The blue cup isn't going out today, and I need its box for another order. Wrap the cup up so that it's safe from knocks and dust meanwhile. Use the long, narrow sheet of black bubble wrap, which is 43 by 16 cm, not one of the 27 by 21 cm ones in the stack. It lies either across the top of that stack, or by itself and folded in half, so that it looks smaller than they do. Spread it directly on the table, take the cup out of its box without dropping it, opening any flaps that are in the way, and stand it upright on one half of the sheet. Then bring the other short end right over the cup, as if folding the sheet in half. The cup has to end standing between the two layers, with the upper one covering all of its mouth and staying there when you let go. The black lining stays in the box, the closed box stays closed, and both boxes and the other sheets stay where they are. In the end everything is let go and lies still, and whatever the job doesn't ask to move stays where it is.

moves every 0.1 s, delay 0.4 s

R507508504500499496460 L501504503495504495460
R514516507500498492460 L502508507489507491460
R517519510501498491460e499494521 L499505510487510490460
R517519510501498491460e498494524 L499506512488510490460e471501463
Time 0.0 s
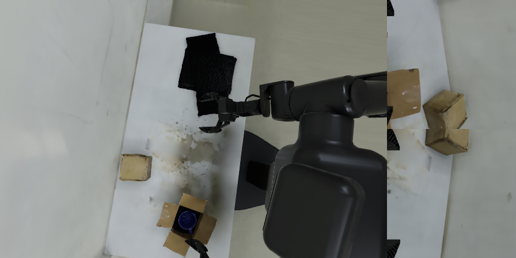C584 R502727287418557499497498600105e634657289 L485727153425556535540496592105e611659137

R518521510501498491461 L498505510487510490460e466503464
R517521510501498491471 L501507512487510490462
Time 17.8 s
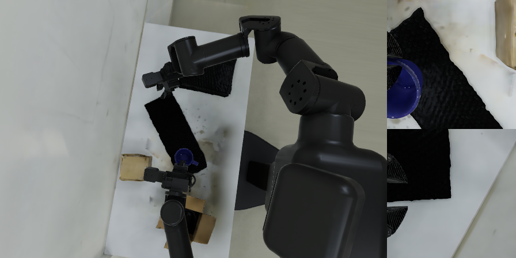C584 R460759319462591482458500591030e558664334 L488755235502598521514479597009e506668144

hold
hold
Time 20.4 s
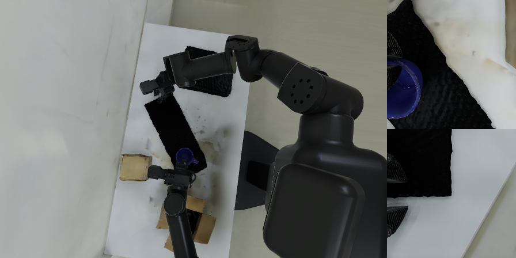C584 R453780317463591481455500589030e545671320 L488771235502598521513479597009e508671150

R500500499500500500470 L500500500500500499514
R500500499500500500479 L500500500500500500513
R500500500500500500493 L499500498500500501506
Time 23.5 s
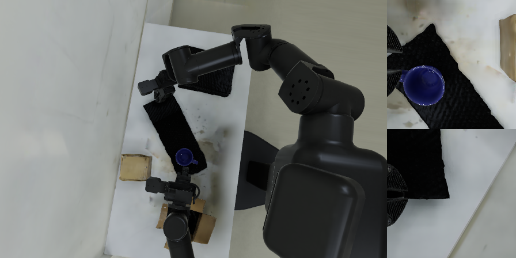C584 R456763312463591482455500589009e553667329 L491747225502598520514479597022e510665132

R513479471 L496486469497500505500
R513481469 L495486468497500505500
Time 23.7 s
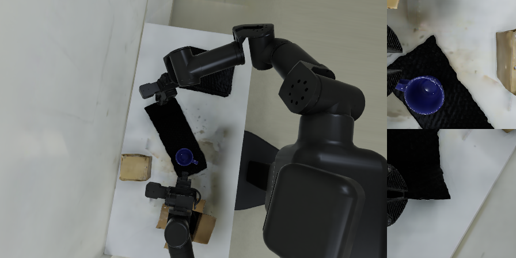C584 R459759305463591482455500590009e556667330 L490744217498598518514483598022e511662127

R514483466 L495485468497500506500
R514485466 L495485468497499506500
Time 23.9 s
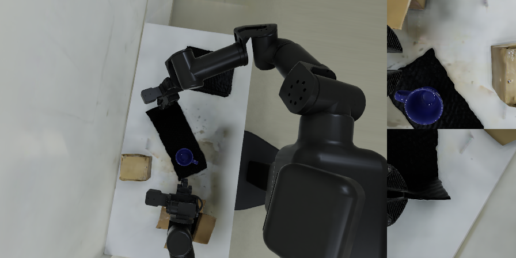C584 R462755300463591482455500590009e558668330 L490741211494599515514486598022e513659122

R514488465 L496486469497499506500
R515490465 L496486468497500505500
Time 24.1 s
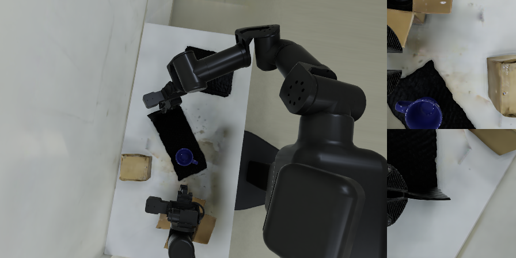C584 R465751295463591482455499589009e560669329 L489738204491599513514488598022e515656117

R516491464 L496486469497500505500
R509495477 L496491482499500504500
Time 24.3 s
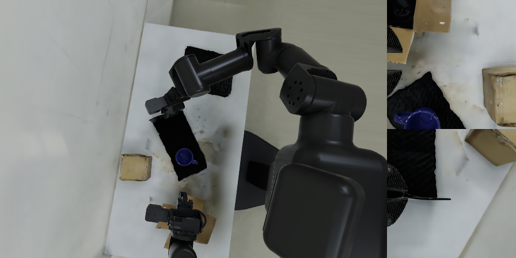C584 R468749290463591482455499589009e561671327 L488736199488599511514491598022e517653113

R509497477e503504495 L497491482499500504500
R513497473e504506491 L497489474498500504500
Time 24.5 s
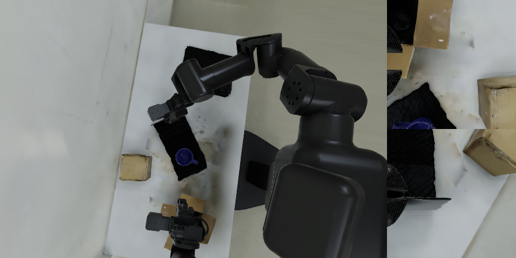C584 R471747284463591482455499589009e562674324 L487733193484598509514493599022e520649109

R516497465 L495486467497499505500
R511499476 L497491482498500504500
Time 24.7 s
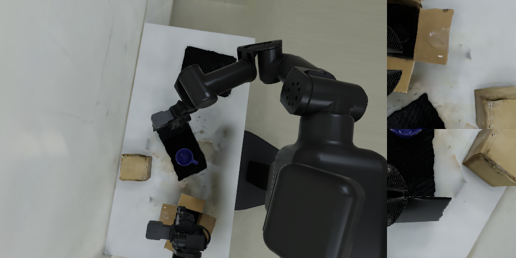C584 R474745277463591482455500589009e563677321 L486731187481598507514496599022e522645105

R510502477 L499497495
R512505473e505506490
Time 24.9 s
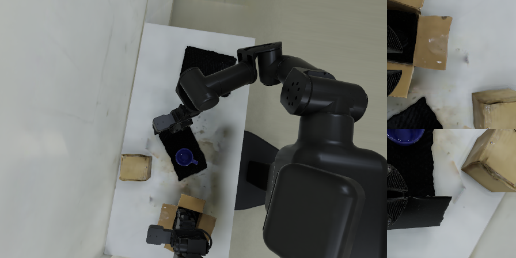C584 R476744272462591482456499590009e564678318 L486728181477597506514498599022e525641102

R518506462e506507487
R511505478
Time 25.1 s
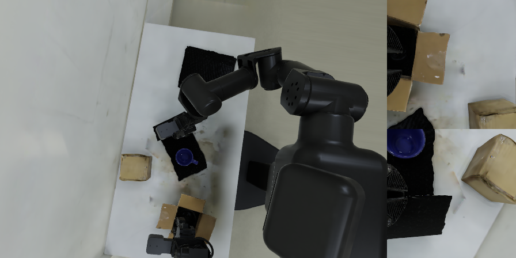C584 R479744266463591481455500589009e565680315 L485726176474597504513500599022e527637099

R511507477
R512510473
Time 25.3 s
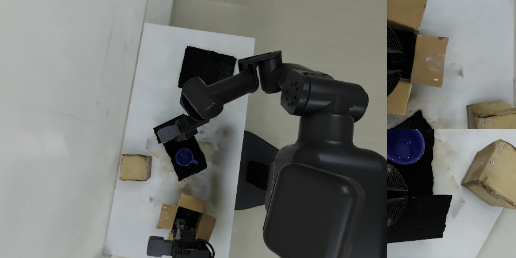C584 R480745264462591482456499590009e566681313 L485726177474597504514500599022e528637099

R519513463e506505491
R518515465e504503494
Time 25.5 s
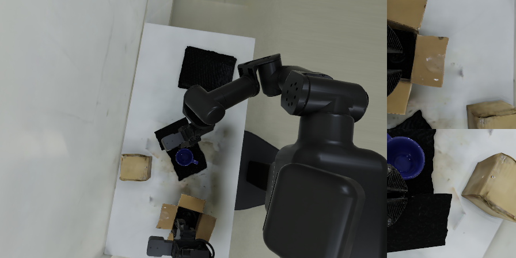C584 R484746257463591481455500589009e567683311 L485726177474596504514500599022e528637099

R516518469
R514517471
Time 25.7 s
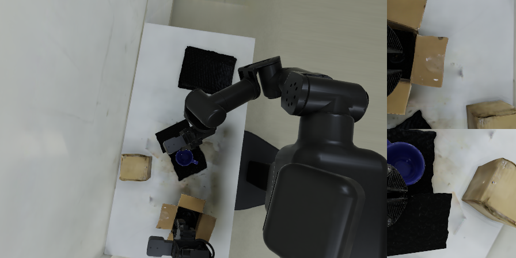C584 R486748253462591482455499590009e568684309 L485726177474596504514500599022e528637099

R512512479
R509510484
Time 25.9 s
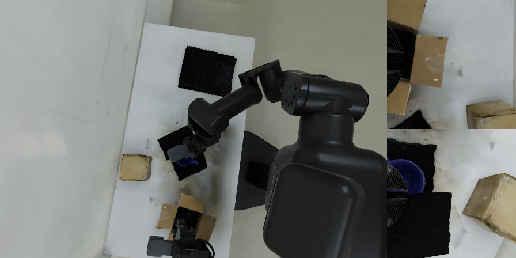C584 R488750247462591482456500590009e569685307 L485726177474596504514500599022e528637099

R507511486e499500499
R508511484e499500499
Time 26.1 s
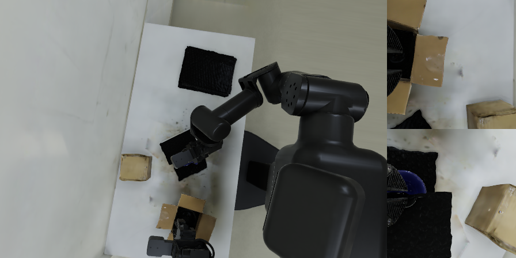C584 R491753242462591482455499590009e569685305 L485726177474596504514500599022e528637099

R506509489
R503506491
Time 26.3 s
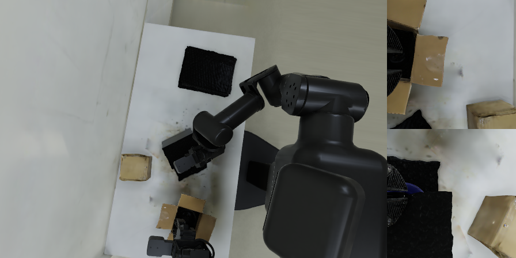C584 R493756238462591482455499589009e570686303 L485726177474596504514500599022e528637099

R503505492
R503505493
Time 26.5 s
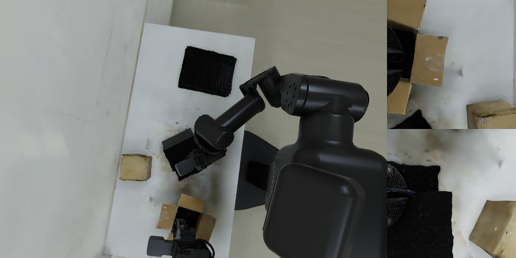C584 R495757235463591481455500589009e570686303 L485726177474596504514500599022e528637099

R503504493
R503504493
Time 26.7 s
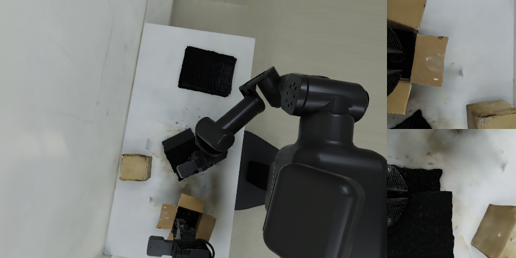C584 R496759234463591481455500589009e570687302 L485726177474596504514500599022e528637099

R503504493
R503504494
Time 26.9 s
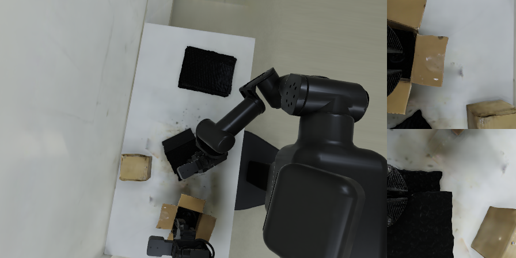C584 R496760233463591482455500589009e570687302 L485726177474596504514500599022e528637099

R502502495
R501500497
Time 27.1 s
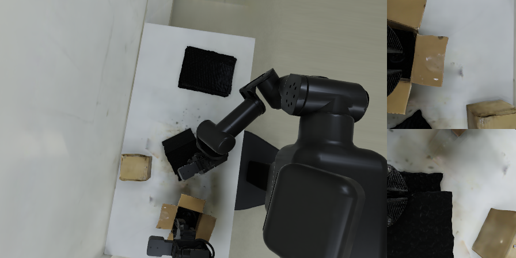C584 R497761232463591482455500589009e570687301 L485726177474596504514500599022e528637099

R500500498
R500500498
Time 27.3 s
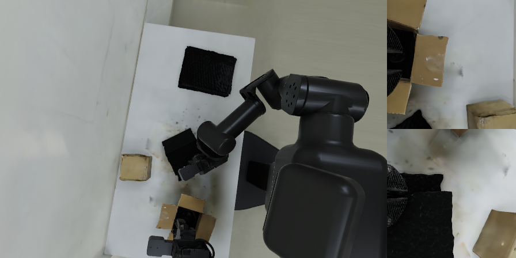C584 R497762231463591482455500589009e570687300 L485726177474596504514500599022e528637099

hold
hold
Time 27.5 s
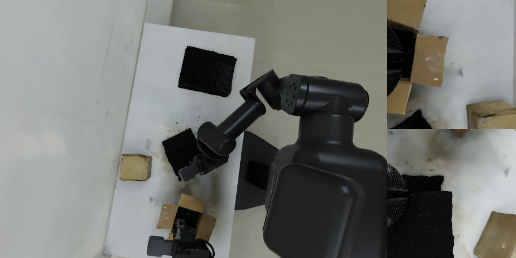C584 R497762230463591481455500589009e570687300 L485726177474596504514500599022e528637099

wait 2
R500500500500500501523
R500500500500500501523
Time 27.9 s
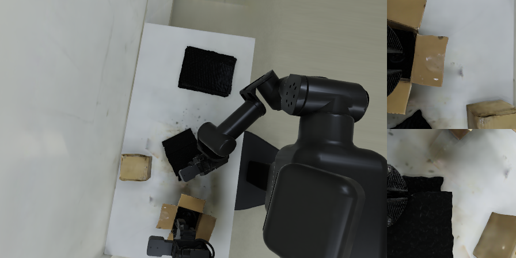C584 R497762230463591481455500589009e570687300 L485726177474596504514500599022e528637099

R501500500500500500519
R501500500500500500507
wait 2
